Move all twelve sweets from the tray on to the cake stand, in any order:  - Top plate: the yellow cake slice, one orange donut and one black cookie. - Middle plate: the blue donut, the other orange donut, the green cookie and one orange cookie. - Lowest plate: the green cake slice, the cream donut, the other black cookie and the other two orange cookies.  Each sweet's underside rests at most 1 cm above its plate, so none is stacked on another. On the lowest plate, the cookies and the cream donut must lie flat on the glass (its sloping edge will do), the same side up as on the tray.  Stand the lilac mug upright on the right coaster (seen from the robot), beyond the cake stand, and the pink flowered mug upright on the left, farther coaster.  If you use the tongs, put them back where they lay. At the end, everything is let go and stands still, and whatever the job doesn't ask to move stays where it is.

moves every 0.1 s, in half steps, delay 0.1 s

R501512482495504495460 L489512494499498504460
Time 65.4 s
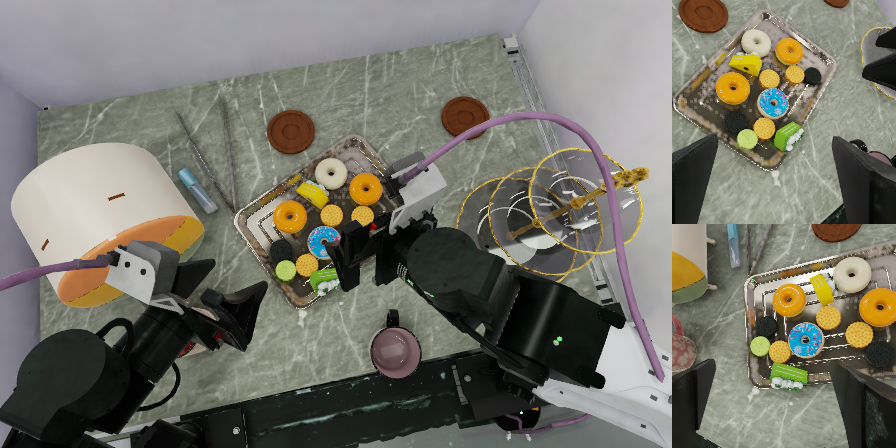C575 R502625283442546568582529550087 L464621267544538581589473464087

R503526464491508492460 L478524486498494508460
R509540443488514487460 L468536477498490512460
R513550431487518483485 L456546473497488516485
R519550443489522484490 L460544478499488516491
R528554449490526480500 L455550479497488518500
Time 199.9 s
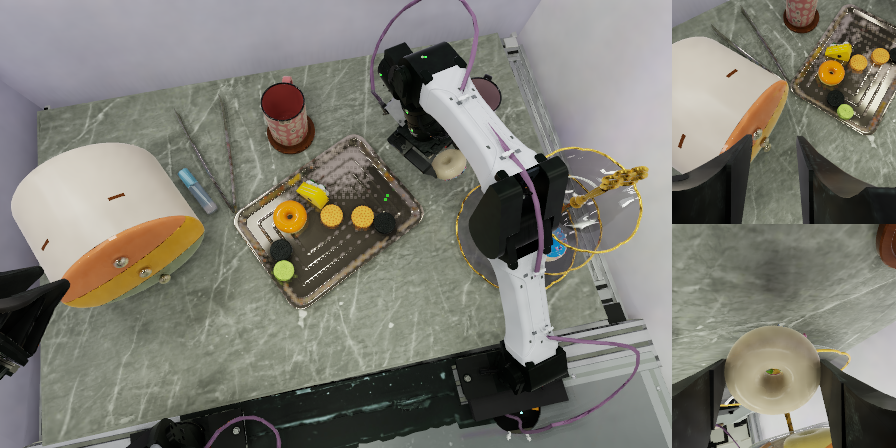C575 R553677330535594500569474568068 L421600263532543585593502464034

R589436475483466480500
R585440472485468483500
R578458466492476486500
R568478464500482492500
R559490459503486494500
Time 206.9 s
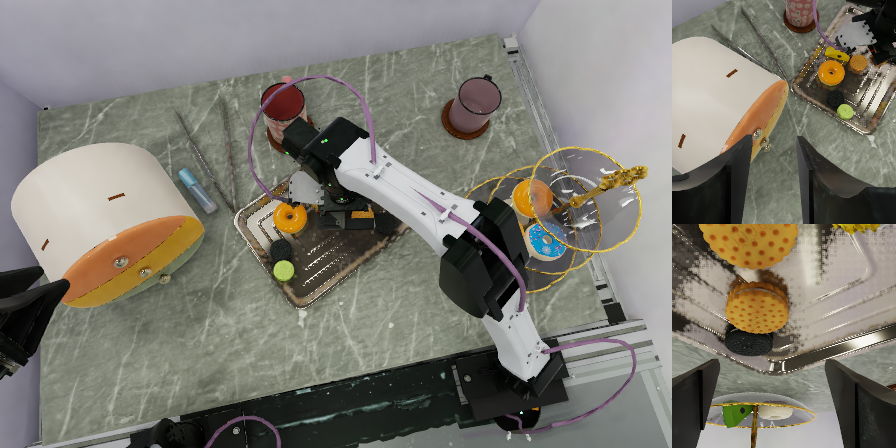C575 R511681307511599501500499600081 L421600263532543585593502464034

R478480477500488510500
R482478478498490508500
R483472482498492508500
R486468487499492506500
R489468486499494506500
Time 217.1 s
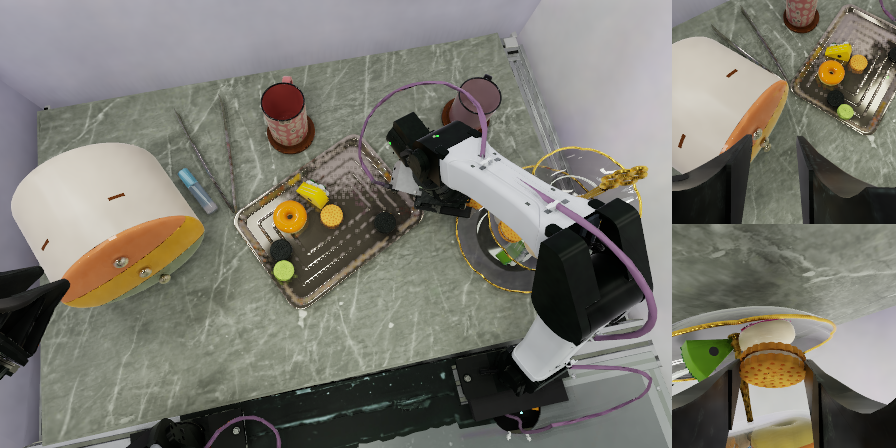C575 R563678311543589513520476595046 L421600263532543585593502464034

R520502512511496498500
R518496514513496498500
R516492513513496498500
R516494511510498500500
R517498509508498500500
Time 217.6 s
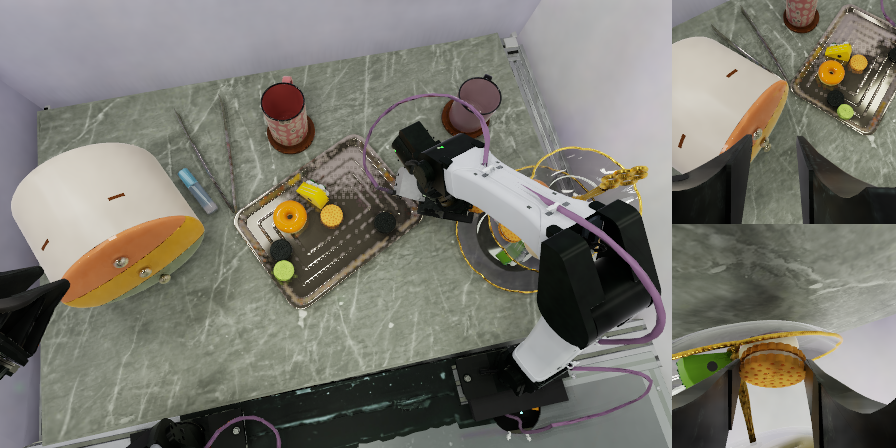C575 R566681310543589516519474595046 L421600263532543585593502464034

R517500509506498499500
R511498508506498499500
R506492513508496502500
R501488515508496502500
R501486515508496502500
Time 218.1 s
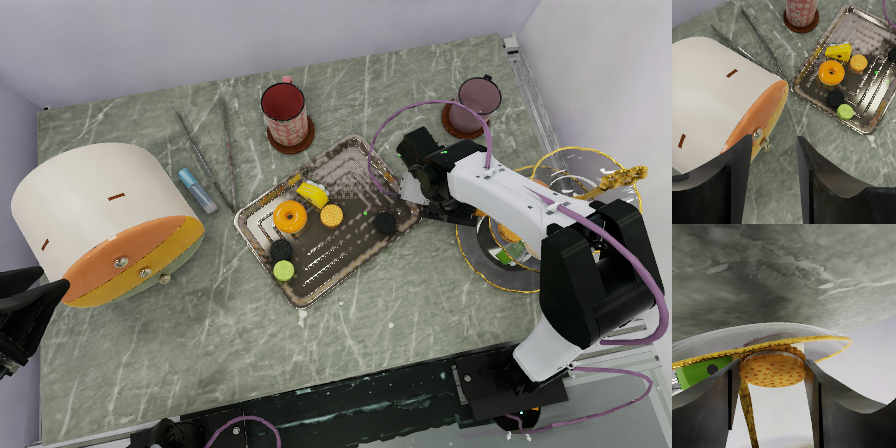C575 R568683309544588515519475595046 L421600263532543585593502464034

R499486516507498503500
R499486516507498503500
R499486516507498503500
R499486516507498503500
R497486514507498503500
R497486514508498502500
R498486510506498501500
R498490508
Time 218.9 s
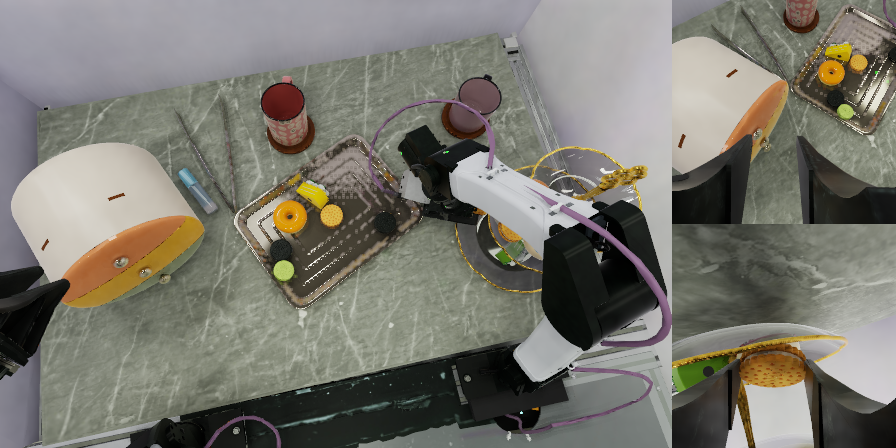C575 R568683310544588517518473595046 L421600263532543585593502464034

R499490506
R499490506
R499490506
R499490506
R499490506
R499490506
R499490506
R499492504
R500494502
R500496502
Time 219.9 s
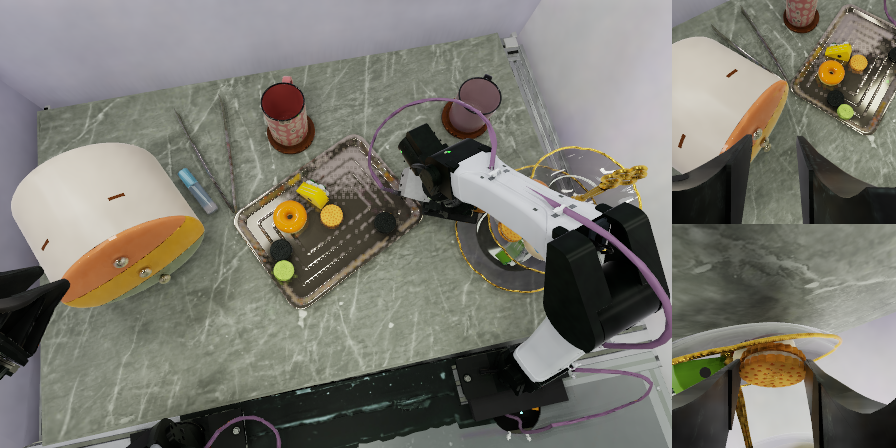C575 R568682311543588519518472594046 L421600263532543585593502464034

R500496502
R500496502
R502496502
R502496502
R500496502
R502496502
R500496502
R500496502
R502496502500500500514
R502496502500500500513
R502494502500500500511
R500494502
R490472508
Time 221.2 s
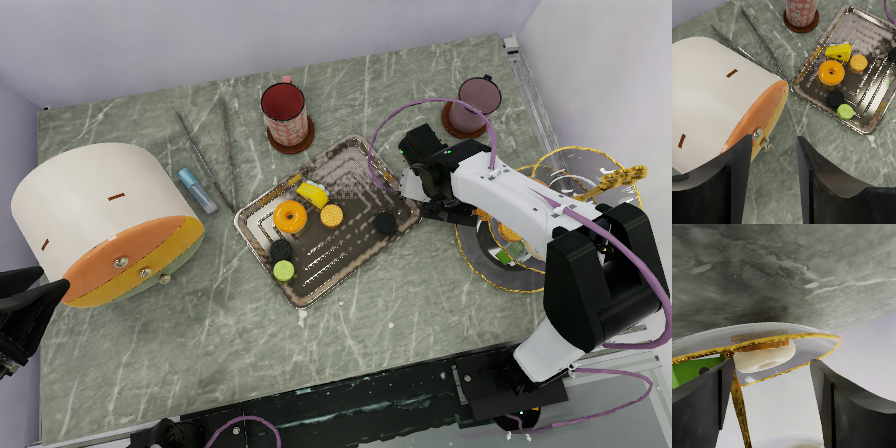C575 R568682311543588519518472594058 L421600263532543585593502464034

R481450515
R451426529
R432418534
R415446518490510500500
R413486497479520502500
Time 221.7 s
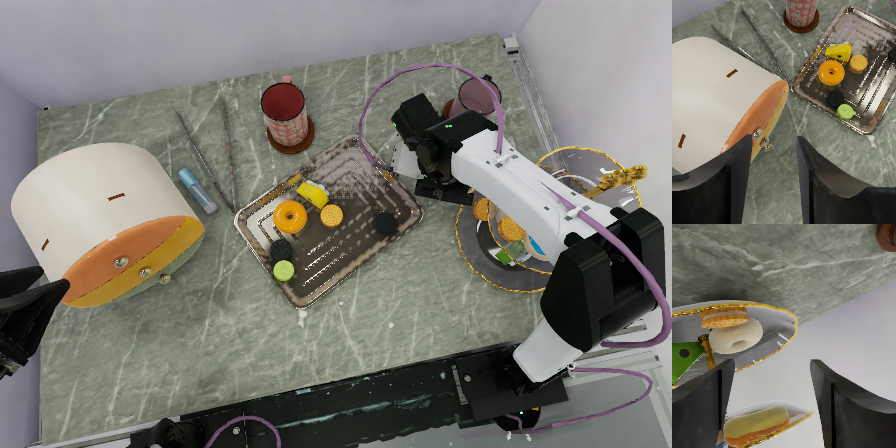C575 R560668320539588526518465592058 L421600263532543585593502464034

R442522472474522499500
R457538451471534504500
R459538437472542509500
R440538433474550517500
R420540431478552520500
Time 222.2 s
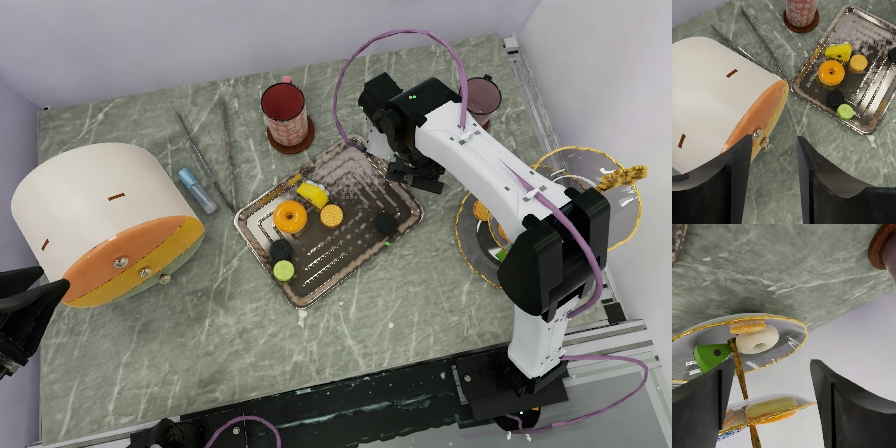C575 R547667321536592516533472590058 L421600263532543585593502464034

R437538437479540514500
R433538434477540514500
R431538434477544516500
R441534446479538512500
R438530443479538512500
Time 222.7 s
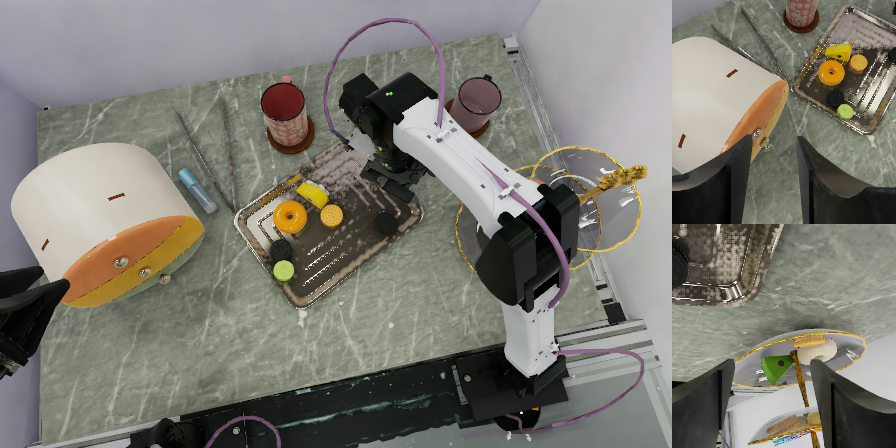C575 R535670314525597504555482581058 L421600263532543585593502464034

R442524442479538512500
R444520444481538513500
R453530450482532511500
R461538458482526507500
R470542464485522505500
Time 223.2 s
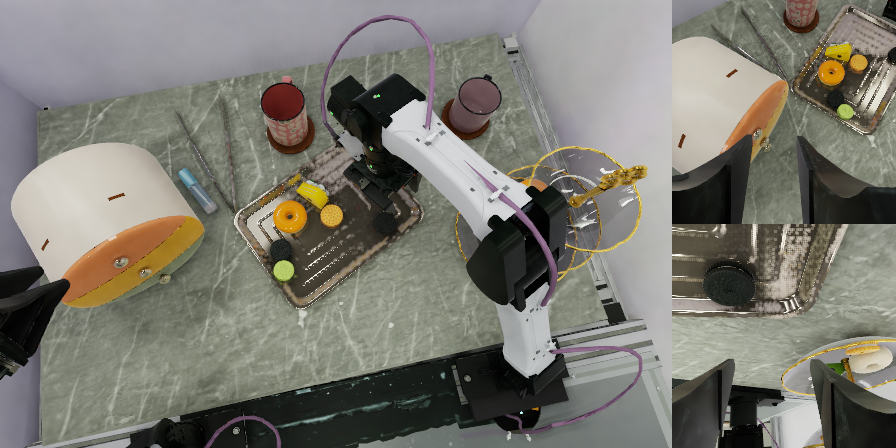C575 R526670308515599497570491571058 L421600263532543585593502464034

R476544469485518503500
R479548469485514501500
R479544471487512502500
R479544473487512502500
R479542471487512502500
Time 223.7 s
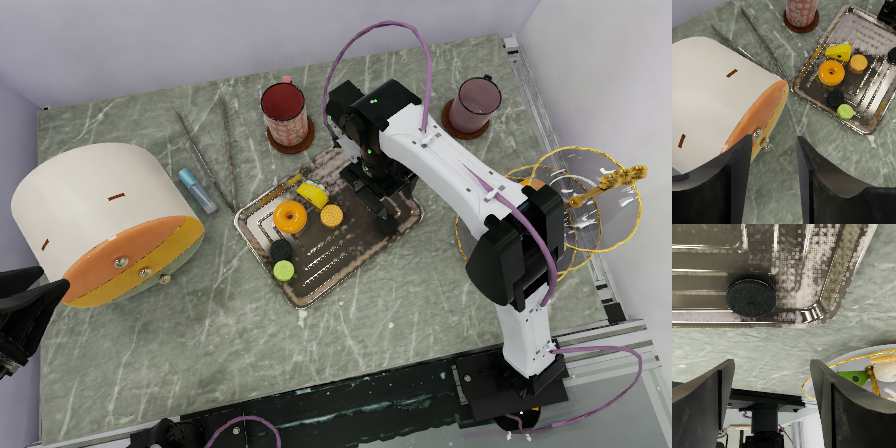C575 R523673307511599494576495565058 L421600263532543585593502464034

R482536476487510502500
R489532475488508500500
R492528478488506498500
R494528476489504496500
R494526476489504496500
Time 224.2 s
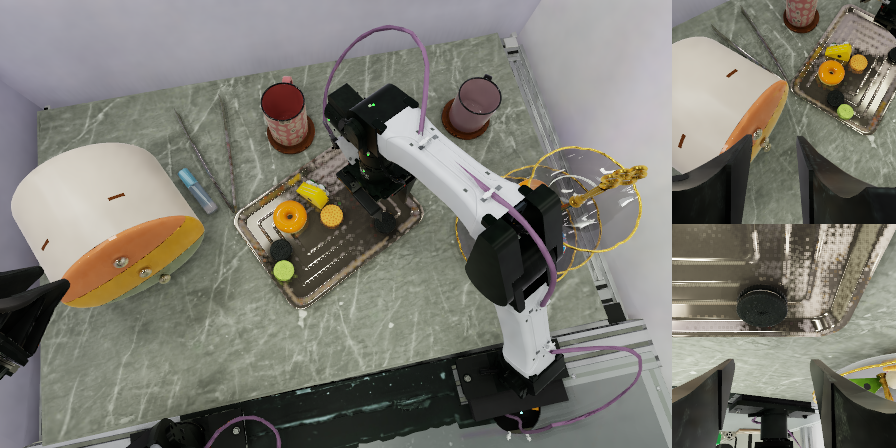C575 R521675306509599494578497563058 L421600263532543585593502464034

R494526476489504496500
R496524477489504496500
R496524477489504496500
R496524477489504496500
R496524477489504496500
R496524477489502496500
R496524477487502495500
R498522479489502496500
R499522484489502496500
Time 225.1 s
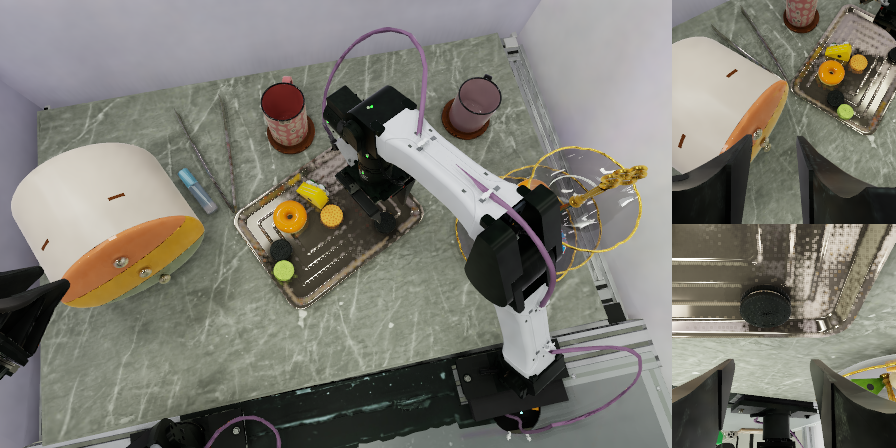C575 R521676305509599493578497563058 L421600263532543585593502464034

R499522484491502496500
R499520484491502496500
R499522484491502496500
R499520485491502496500
R499520484491502496500
R499520485491502496500
R499520485491502496500
R499520485491502496500
R499520485491502496500
R499540484491502496500
R499554485491502496500
R500554488493502497500
R497550495
R494540501
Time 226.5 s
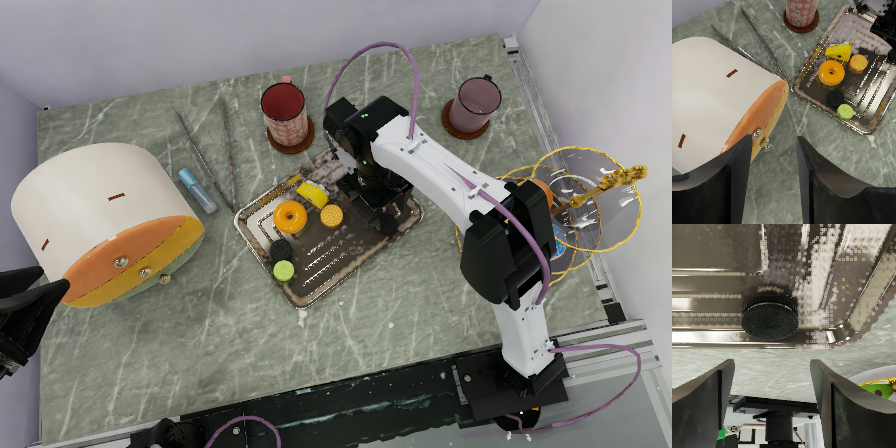C575 R521682303511599489578498562058 L421600263532543585593502464034

R494536501
R496534501
R496534497
R496532497
R496530497
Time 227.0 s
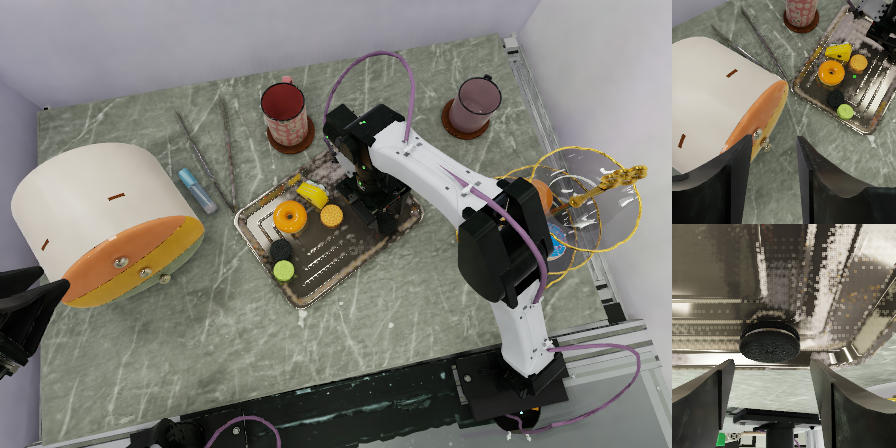C575 R521687303510599490579499562058 L421600263532543585593502464034

R498530498
R499524496
R499518496
R499512496
R499510496
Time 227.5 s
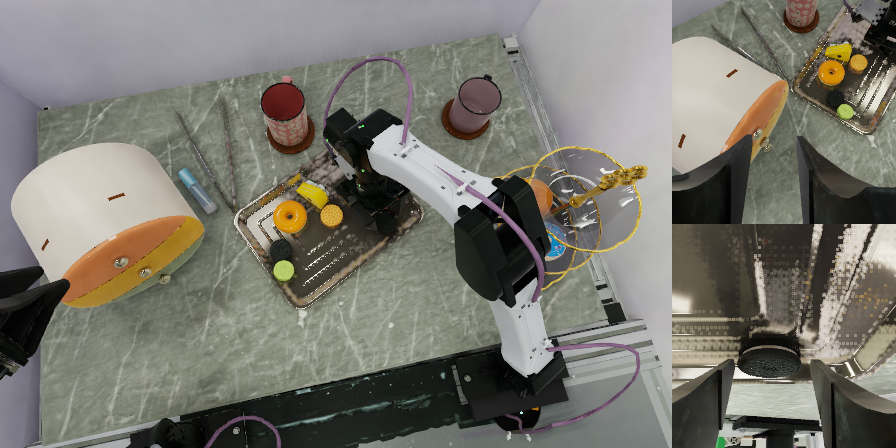C575 R521689304510599490579499562058 L421600263532543585593502464034

R499510496
R499510496
R499510496
R499510496
R499508496
R499508496
R498504498
hold
